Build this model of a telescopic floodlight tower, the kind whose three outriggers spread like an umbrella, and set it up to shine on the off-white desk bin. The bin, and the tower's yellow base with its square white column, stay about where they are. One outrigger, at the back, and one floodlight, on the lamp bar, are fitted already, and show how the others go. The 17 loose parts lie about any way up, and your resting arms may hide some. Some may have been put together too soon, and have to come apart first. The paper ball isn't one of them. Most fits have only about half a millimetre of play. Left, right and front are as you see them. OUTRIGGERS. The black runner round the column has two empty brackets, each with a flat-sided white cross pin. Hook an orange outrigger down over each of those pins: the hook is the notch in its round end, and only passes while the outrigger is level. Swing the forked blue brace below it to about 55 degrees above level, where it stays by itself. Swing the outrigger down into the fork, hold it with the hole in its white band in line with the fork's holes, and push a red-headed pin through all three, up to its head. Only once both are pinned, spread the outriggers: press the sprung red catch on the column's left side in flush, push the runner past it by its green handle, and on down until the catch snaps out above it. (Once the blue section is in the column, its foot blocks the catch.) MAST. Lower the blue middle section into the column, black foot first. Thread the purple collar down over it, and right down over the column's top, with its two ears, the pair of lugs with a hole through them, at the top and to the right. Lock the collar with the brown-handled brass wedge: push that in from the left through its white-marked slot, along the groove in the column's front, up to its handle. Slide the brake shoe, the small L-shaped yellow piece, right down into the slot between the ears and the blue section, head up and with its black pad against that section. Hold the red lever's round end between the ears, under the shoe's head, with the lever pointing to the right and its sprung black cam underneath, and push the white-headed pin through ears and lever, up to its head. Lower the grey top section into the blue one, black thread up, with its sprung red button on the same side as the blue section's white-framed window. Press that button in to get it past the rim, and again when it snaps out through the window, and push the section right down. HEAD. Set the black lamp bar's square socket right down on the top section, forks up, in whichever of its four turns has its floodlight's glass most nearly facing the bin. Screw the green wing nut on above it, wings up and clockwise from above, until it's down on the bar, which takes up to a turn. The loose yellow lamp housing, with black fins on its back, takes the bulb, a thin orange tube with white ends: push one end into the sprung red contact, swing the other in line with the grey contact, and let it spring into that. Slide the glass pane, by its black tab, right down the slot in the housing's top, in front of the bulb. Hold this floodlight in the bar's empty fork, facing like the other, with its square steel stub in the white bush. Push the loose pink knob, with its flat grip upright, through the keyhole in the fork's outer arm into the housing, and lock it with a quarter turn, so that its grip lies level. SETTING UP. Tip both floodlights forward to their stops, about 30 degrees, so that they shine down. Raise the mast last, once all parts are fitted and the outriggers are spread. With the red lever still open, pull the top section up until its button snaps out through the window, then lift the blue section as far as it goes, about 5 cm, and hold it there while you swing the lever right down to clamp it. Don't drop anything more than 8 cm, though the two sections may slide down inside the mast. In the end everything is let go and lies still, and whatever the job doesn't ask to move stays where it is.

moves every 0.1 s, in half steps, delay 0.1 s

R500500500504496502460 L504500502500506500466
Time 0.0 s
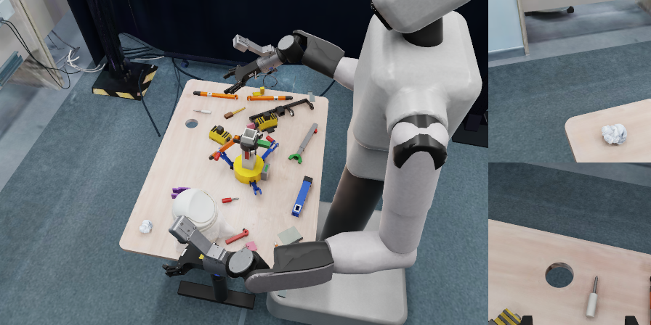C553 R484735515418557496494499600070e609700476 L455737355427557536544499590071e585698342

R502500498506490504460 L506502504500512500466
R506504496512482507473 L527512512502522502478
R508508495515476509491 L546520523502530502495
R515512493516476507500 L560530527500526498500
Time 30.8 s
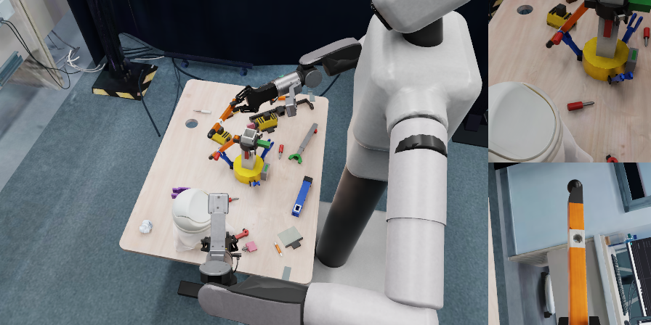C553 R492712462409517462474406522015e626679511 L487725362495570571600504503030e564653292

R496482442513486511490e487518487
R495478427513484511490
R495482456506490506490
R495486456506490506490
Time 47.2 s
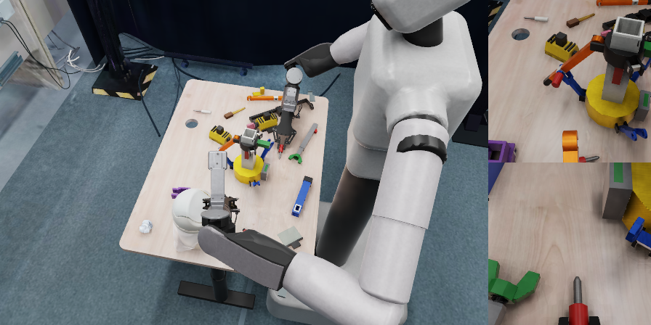C553 R536777474483564425402499521014e605681515 L486726391496570572600502504014e556665300

R500500500500500500493
hold
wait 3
R502482500 L507500509494496500490
R502462500 L515500517490492497490
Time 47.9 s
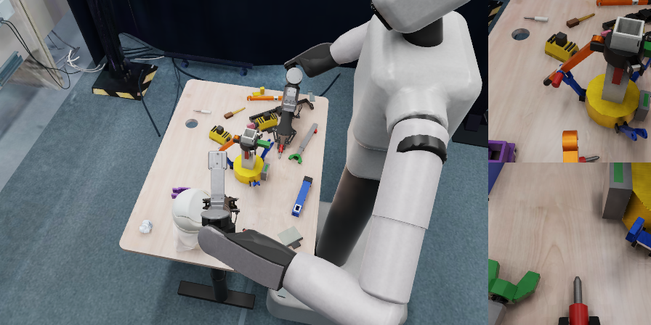C553 R536776474483564425402499521014e606680516 L486726392495570571600502505014e556665300

R500446500498504496490 L535498539490494497490
R500438496497508490490 L544500553488494499490
R502444496497508492490 L546498558492496497490
R501442488495512490490 L546496558494498498490
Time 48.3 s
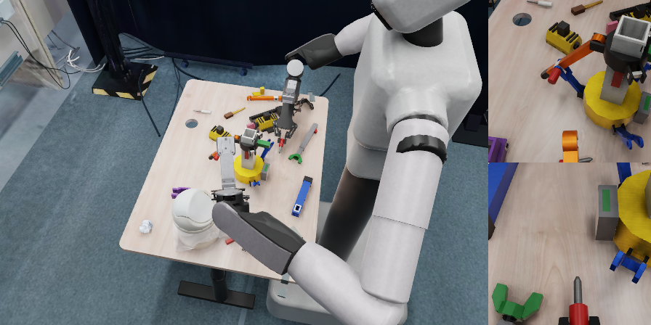C553 R536764473483563424403504526014e611674521 L493727400492576564599501512014e557667302

R499436480493516485490 L546498558492496499490
R498434478493516487490 L548496562494496500490
R496436476493514487490 L548494562494498498490
R498436470493514485490 L546496562492496497490
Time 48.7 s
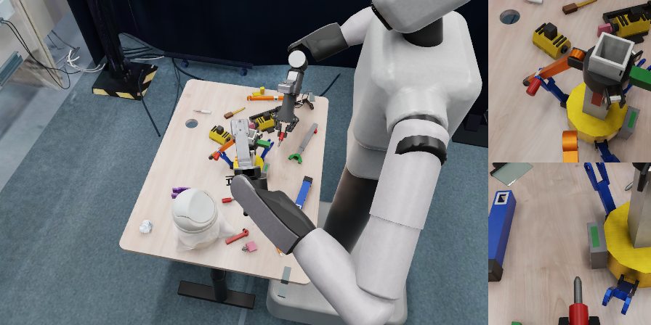C553 R535752468480561423408516537014e615667525 L502728411491581558599500516013e556674307

R494434467495514488490 L543494563494496500490
R497434464495514488490 L542494559494496500490
R495436462493514487490 L537496549490494497490
R497438462493514487490 L533494547490494497490
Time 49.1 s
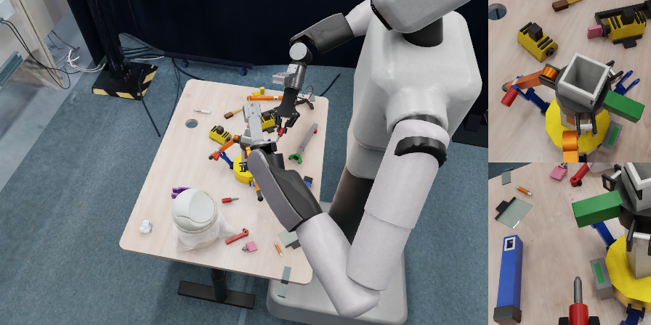C553 R533739461476559423416527547014e618661528 L510728421489585551598500521013e553680315

R495438462493514485490 L520502534
R495438460493514485490e514494499 L501516508494500504490
R493444461493514487490e516500495 L498522500
R496464474494510494490 L500514500
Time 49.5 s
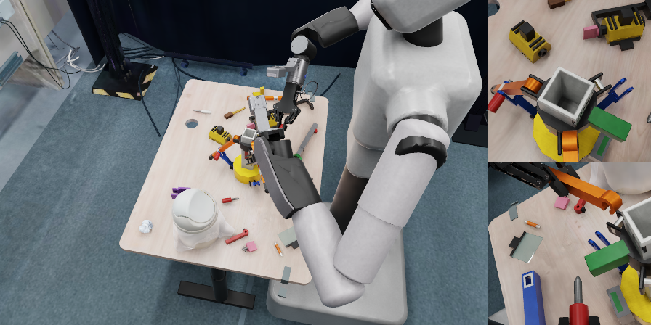C553 R531728455474559423424536553014e619658529 L512729425488586549597500523013e549681318

R499472480496508494490 Le488490495
R498472478495510490490 Le486486493
R498470478495510490490 L496500498
R497474482495510492490
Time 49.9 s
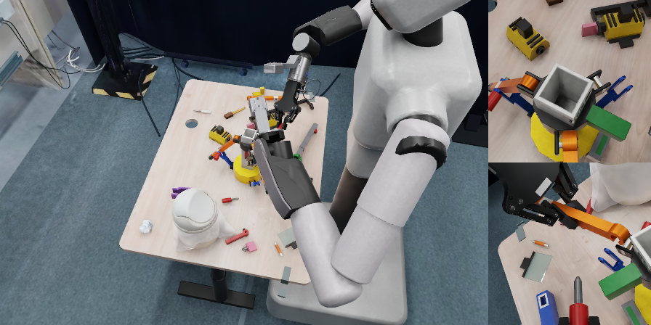C553 R530722451472558423431543558014e621658528 L513731425489587549597500523013e548680318

R497480486496506496490
R499486488498504496490
R499488490496506494490 Le486486493
R499486490495510492490 Le482484493
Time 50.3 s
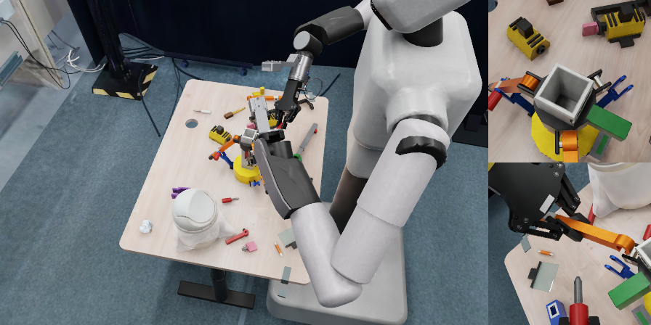C553 R530719448471558424436547560014e622660527 L513731425489587549597500523013e547679318

R499486490493512489490 L494500498
R499484488493512489490
R499490492496508494490
R500494494
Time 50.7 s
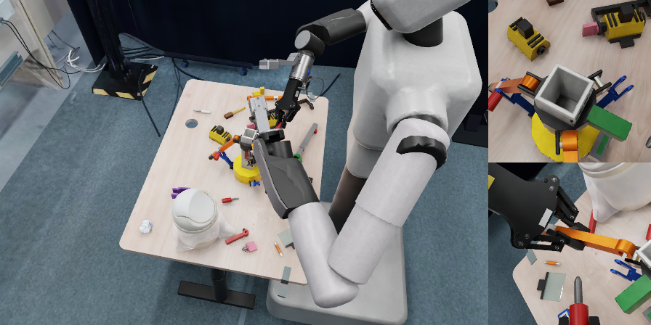C553 R529717447468557424445554563014e624661525 L513731425488587549597500523013e545677317

R502496496 Le490490495
R502496498 Le490490495
L496500498
hold
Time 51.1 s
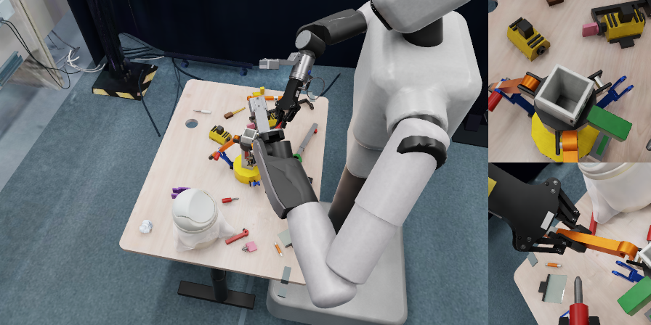C553 R529716447468557424445554564014e624662525 L512731425489587549597500523013e544677316

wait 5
L498502500500500504490
L498506502497500508490
L500510502497500508490
L506510504498500506490e494496502
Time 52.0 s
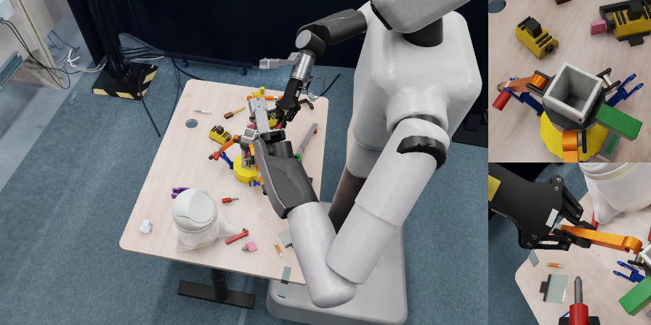C553 R529716446468556424445554563014e624662525 L511731425485587547597505523013e544676316

L506512504500500506490e490492499
L502510502
L502512498
L500514500
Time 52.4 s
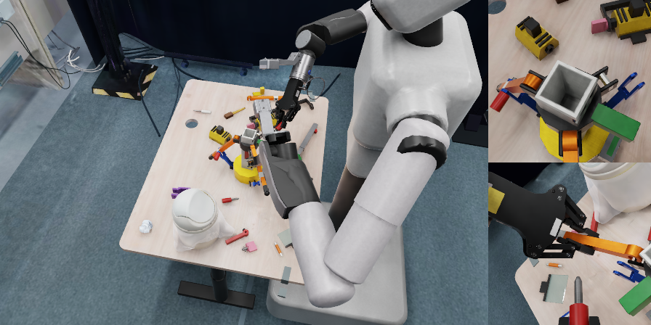C553 R529716446468556424445554563014e624662525 L512734425482586547597508523013e543676316

L500516500
L502516500e486490499
L502512500e484488499
L500500500
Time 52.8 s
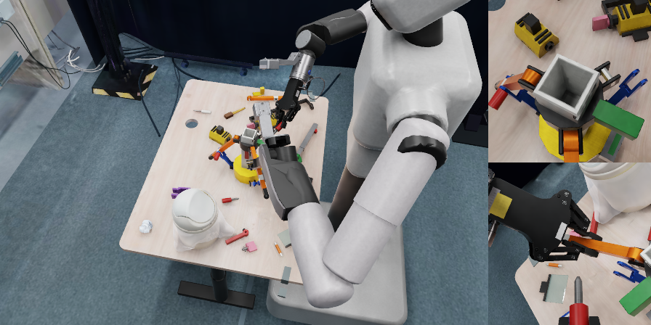C553 R529716446468556424445554563014e624662525 L512737425482586547597508523012e542675316

L500500500
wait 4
L500496500
L500492500
L500494500
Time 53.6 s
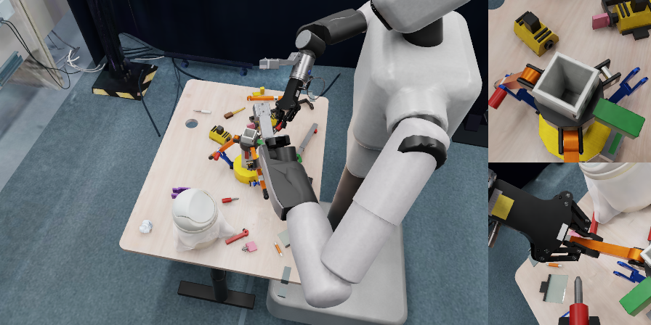C553 R529716446468556424445554563015e624662525 L512737425482586547597508523012e542674316

L500496500
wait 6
L500496502496500500490
L498494502494500498490
L500500500500500500490
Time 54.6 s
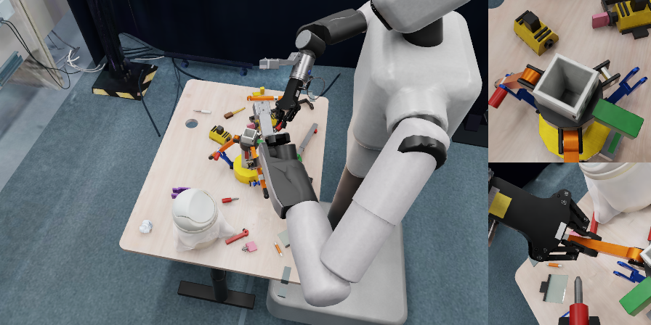C553 R529716446468556424445554563015e624662525 L512736425482587546597508523012e541674317

L500500500500500500490
hold
hold
hold
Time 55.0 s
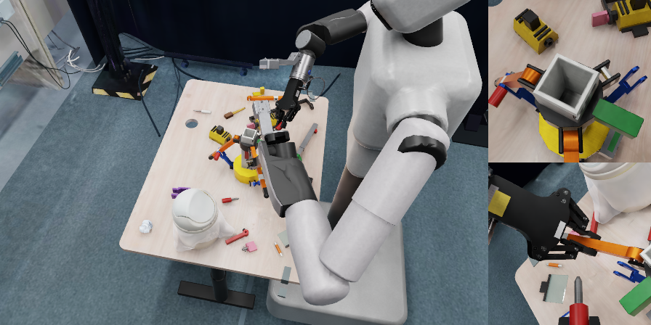C553 R529716446468556424445554563015e624662525 L512735425483588545597508523012e541675317

hold
L500496500
L500492500
L500494500
hold
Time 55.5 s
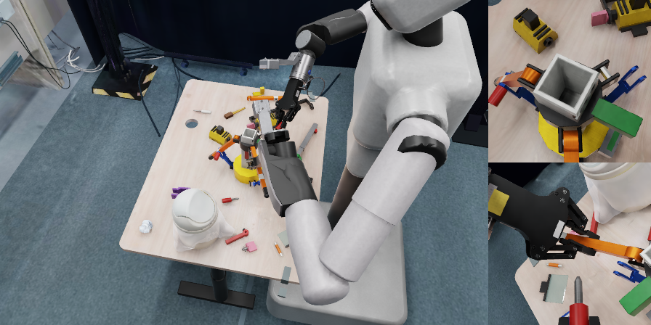C553 R529716446468556424445554563015e624662525 L512735425483588545597507523012e541675318

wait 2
L498498502498500500490
L496498504494500498490
L496504504
L496510504e482486501
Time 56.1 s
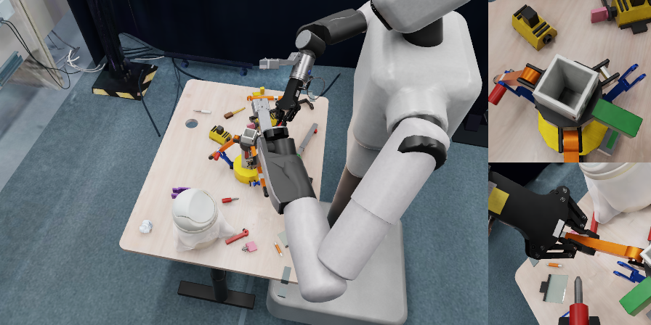C553 R529716446468556424445554563015e624662525 L511734426484589543597507523012e539675319

L498516500e482482497
L500500500
L500500500
hold
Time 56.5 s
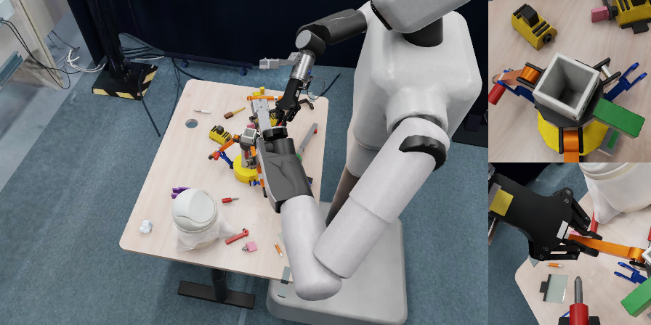C553 R529716446468556424445554563015e624662525 L512735426484589543597507523012e538673319

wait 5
L500496500
L500492500
L500494500
L500496500e492488495
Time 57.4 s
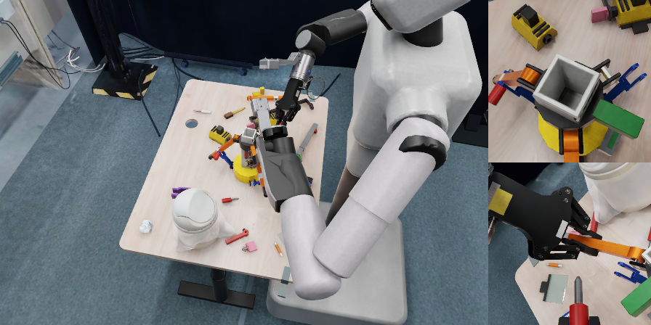C553 R529716446468556424445554563015e624662525 L511735426484589542597507523012e537673319

L500496500e492488495
hold
hold
hold
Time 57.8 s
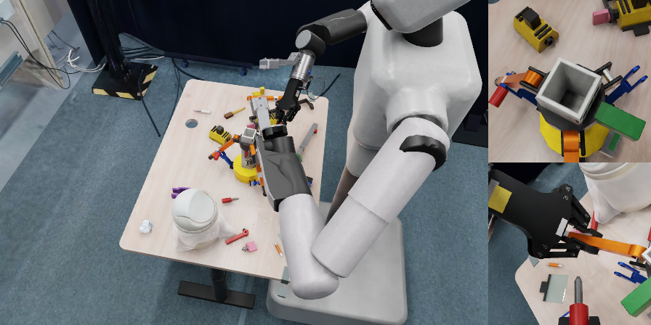C553 R529716446468556424445554563015e624662525 L511734426484589543597507523012e536672319

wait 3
L500502500
L498502500496500498490
L498506500
L496510504e482484503
L498514502e478478500
L500500500
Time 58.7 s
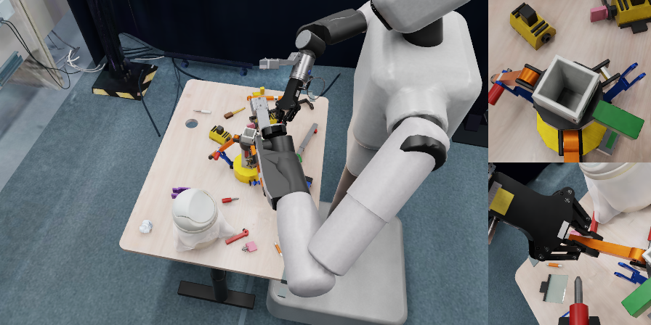C553 R529716446468556424445554563015e624662525 L512736426485590542597506522012e534671320

L500500500
hold
hold
hold
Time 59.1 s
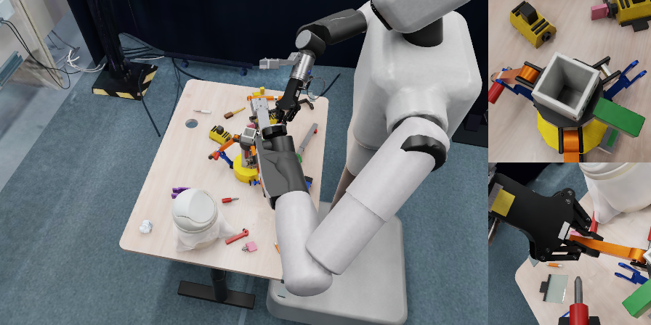C553 R529716446468556424445554563015e624662525 L512736426484590541597507523012e533670320

L500496502
L500492502
L500494500
L500496502e490488497
Le490488497
hold
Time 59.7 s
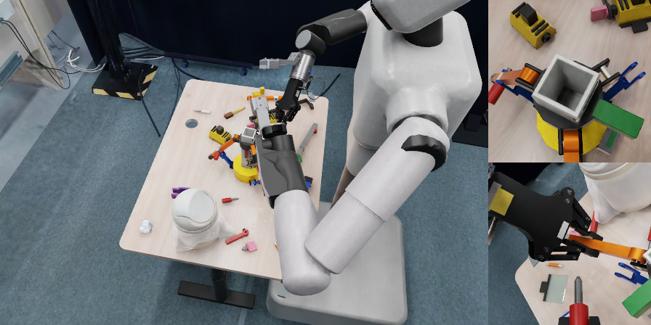C553 R529716446468556424445554563015e624662525 L512735426484590541597506523012e532669320

hold
hold
L498498500498498500490
L498498500494498498490
L498502502
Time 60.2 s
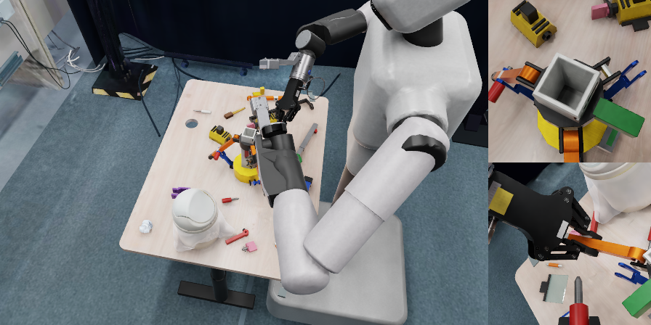C553 R529716446468556424445554563015e624662525 L512735426485591539597506523012e531668320

L498508504e479482507
L500514502e476476504
L500500500
L500500500
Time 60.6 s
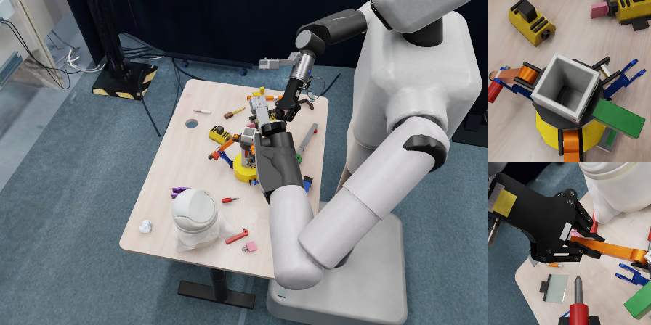C553 R529716446468556424445554563015e624662525 L512736426485591539597506524012e529666322

hold
hold
hold
L500496502
L500492500
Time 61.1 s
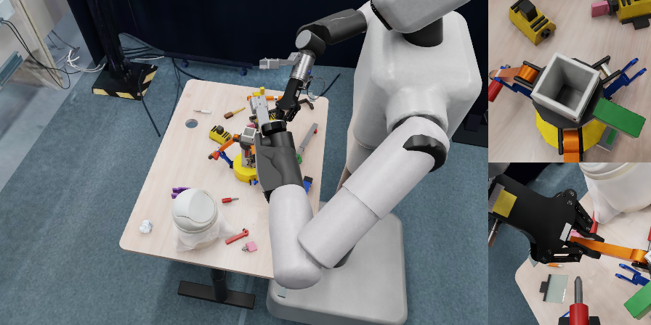C553 R529716446468556424445554563015e624662525 L512736426485591539597506523012e528666322

L500494500
L500496502e490486497
Le490486497
hold
